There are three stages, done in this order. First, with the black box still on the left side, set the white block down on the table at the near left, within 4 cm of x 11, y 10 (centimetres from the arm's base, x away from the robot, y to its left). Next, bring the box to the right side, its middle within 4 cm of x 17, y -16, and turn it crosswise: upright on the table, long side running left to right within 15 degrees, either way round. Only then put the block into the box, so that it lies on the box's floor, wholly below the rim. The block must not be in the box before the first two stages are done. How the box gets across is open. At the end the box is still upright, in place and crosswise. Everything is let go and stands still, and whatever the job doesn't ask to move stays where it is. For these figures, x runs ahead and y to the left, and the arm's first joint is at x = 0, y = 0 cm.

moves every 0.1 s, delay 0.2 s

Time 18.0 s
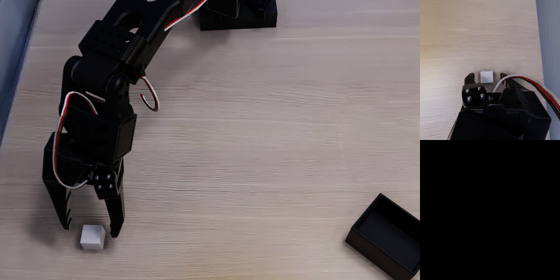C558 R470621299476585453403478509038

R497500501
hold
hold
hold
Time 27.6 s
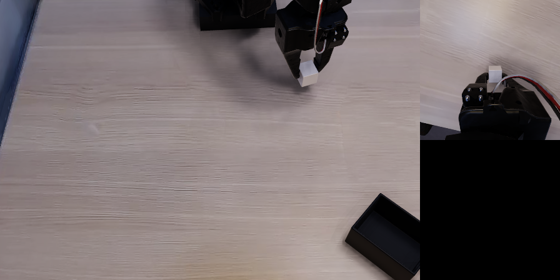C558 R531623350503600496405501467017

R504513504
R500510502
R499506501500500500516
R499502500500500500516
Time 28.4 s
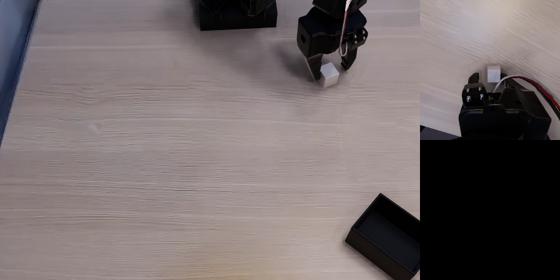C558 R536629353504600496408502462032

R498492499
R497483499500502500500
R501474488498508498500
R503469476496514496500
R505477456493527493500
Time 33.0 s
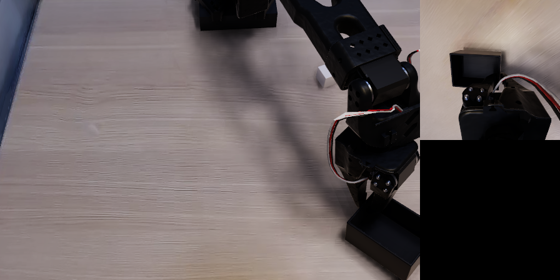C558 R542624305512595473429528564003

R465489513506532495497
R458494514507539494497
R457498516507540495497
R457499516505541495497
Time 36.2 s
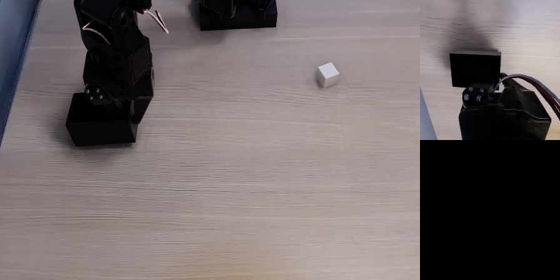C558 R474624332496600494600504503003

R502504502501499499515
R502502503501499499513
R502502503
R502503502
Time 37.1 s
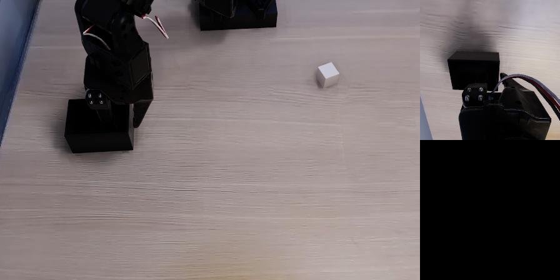C558 R474625332496600494600504507018

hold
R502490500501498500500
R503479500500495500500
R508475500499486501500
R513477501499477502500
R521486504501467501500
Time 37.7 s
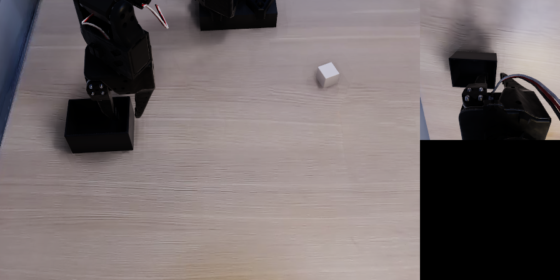C558 R475621334497600496599503513018

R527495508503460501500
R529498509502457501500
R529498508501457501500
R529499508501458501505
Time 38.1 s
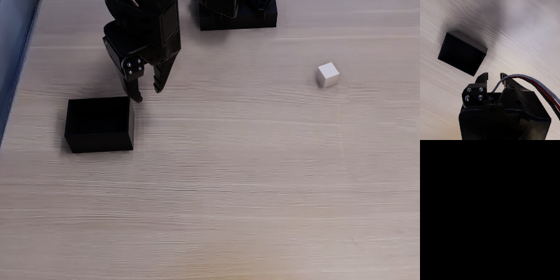C558 R483616336497600495580505560018

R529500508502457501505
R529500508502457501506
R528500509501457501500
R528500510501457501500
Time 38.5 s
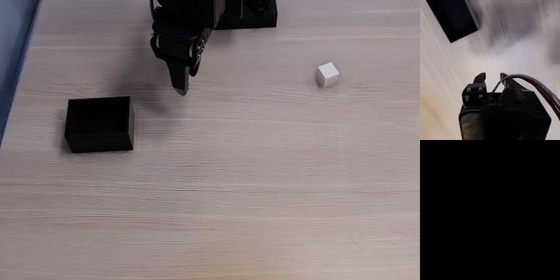C558 R495615339498600495528505596022

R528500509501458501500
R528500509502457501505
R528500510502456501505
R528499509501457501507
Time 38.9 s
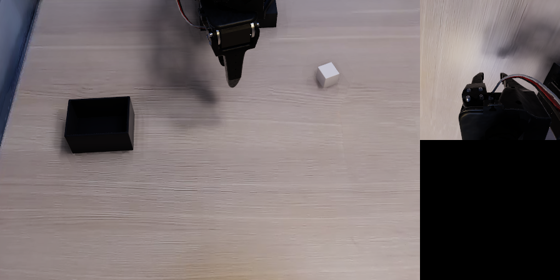C558 R507616343500600496464504593025

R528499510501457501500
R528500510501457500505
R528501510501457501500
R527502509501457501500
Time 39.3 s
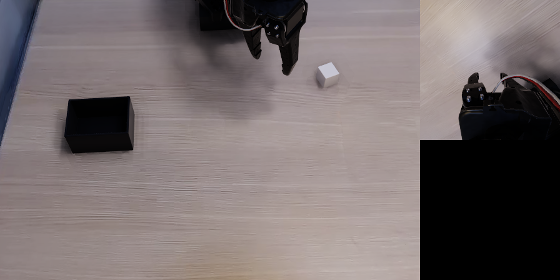C558 R518615347501600497415502553033

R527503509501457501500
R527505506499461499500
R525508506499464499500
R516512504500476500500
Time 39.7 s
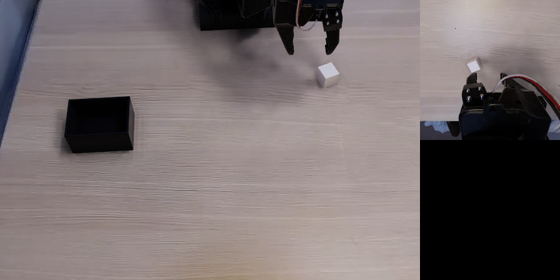C558 R530618352500600501401500486035

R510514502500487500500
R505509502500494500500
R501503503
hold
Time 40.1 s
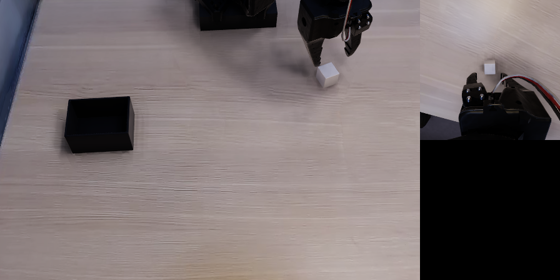C558 R535622353500600500407500463035

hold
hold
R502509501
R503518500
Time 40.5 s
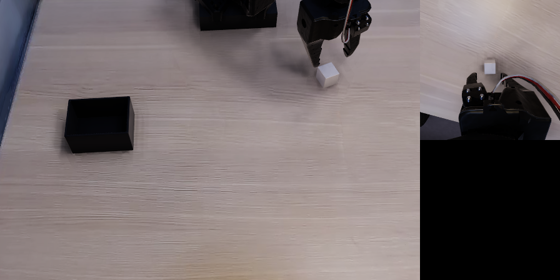C558 R535622353500600500407500463035

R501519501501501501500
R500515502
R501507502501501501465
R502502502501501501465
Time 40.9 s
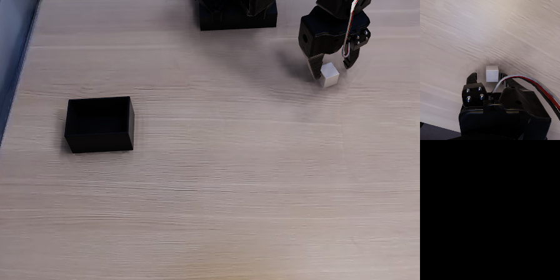C558 R536628352501600499408500462035

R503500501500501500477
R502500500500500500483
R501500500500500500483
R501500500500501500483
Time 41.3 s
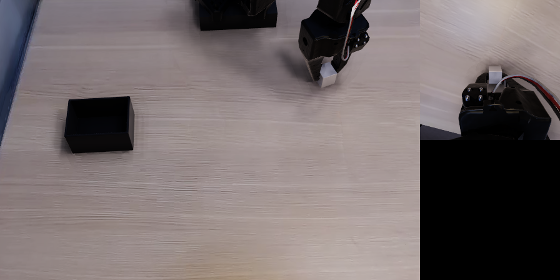C558 R536629353500600500408500462017

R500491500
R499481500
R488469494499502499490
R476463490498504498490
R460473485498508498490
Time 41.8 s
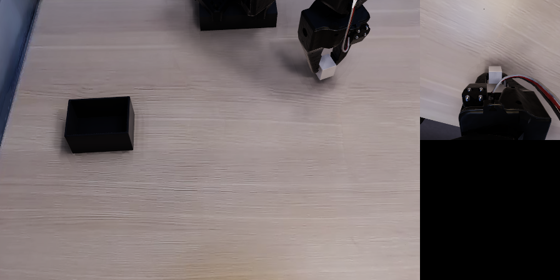C558 R534625354498600502408499462017

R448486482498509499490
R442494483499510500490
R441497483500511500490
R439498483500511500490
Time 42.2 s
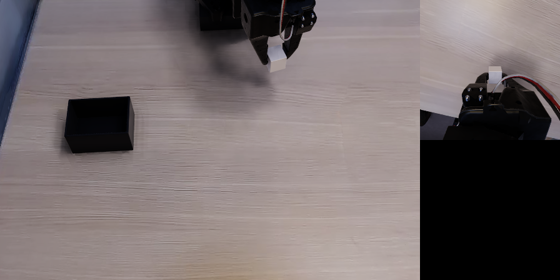C558 R513615347500600499404500471017

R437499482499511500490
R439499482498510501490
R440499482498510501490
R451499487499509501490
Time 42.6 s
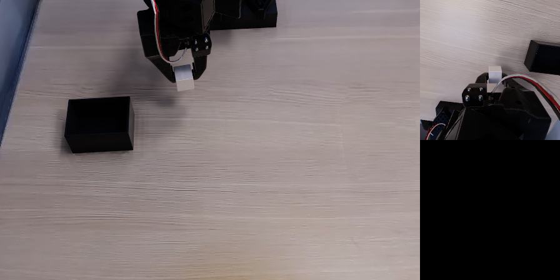C558 R492615341501600501401501483017

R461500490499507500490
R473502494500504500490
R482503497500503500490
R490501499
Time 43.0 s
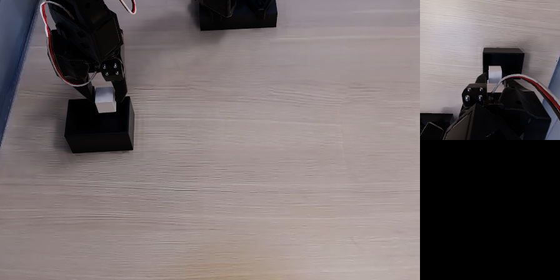C558 R473616334500600500400500493017

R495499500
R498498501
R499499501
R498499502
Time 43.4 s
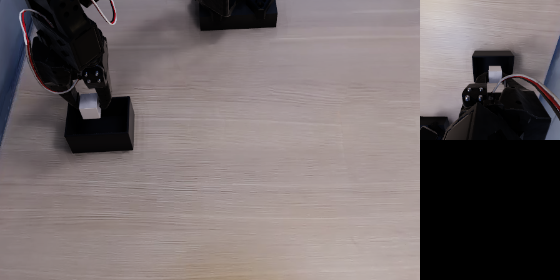C558 R470617333500600500400500495017

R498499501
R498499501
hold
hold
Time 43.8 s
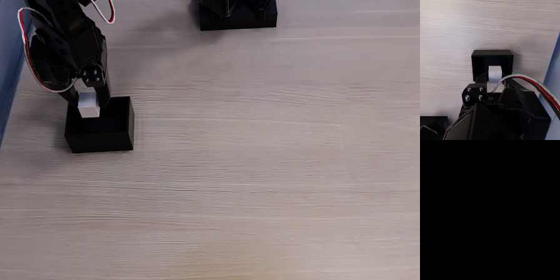C558 R470616333500600500400500495017

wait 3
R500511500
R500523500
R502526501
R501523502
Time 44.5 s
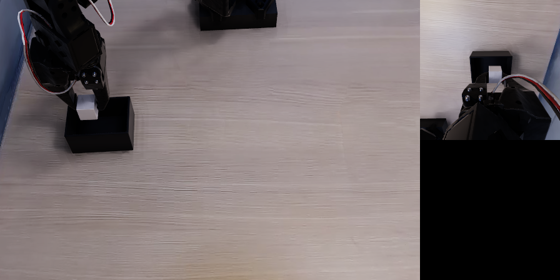C558 R469619333499600499400499495017

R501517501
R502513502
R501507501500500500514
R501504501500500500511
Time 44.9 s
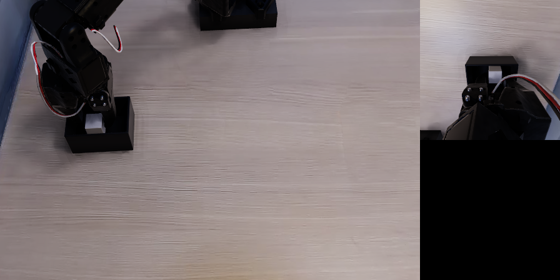C558 R469627333500600500400500495017

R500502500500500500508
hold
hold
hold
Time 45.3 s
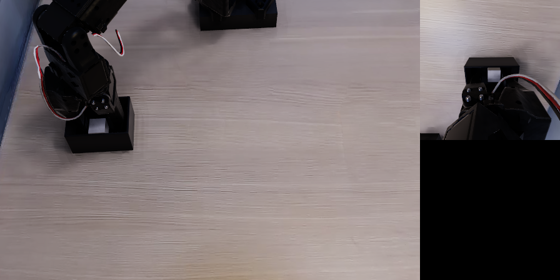C558 R469628333500600500400500495027

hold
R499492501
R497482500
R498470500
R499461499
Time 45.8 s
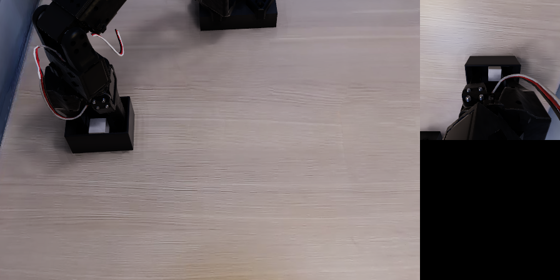C558 R470626334502600502400502495027

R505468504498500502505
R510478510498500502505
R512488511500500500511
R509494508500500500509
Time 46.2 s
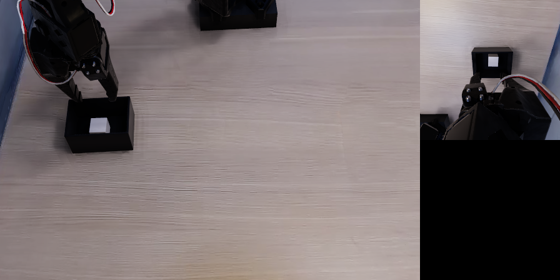C558 R471613336499600499400499495031

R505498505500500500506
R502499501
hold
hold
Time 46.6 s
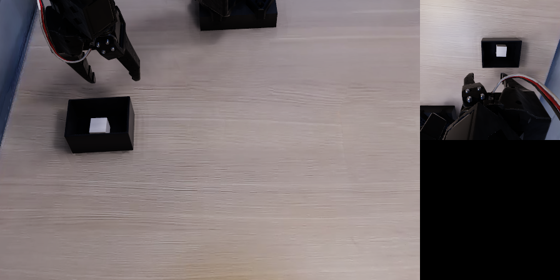C558 R474612339501600501400501495039

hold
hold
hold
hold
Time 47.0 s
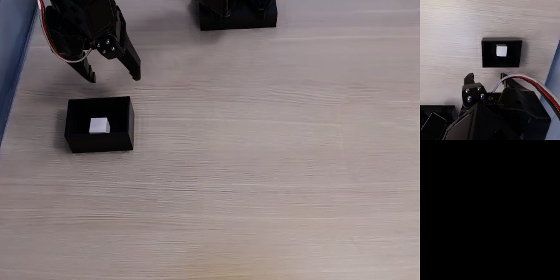C558 R474612339500600500400500495039

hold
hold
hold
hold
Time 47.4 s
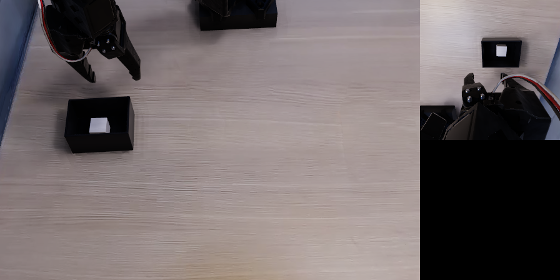C558 R474612339500600500400500495039

hold
hold
hold
hold
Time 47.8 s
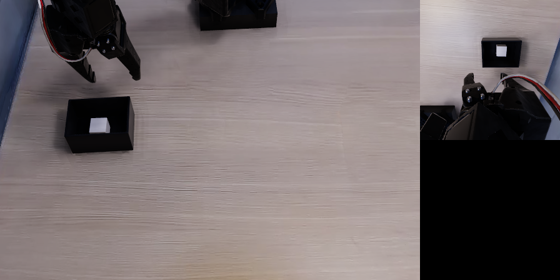C558 R474612339500600500400500495039

hold
hold
hold
hold
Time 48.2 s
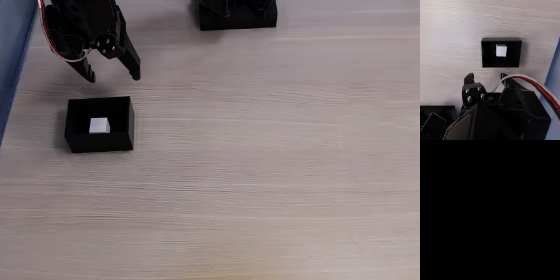C558 R474612339500600500400500495039

done
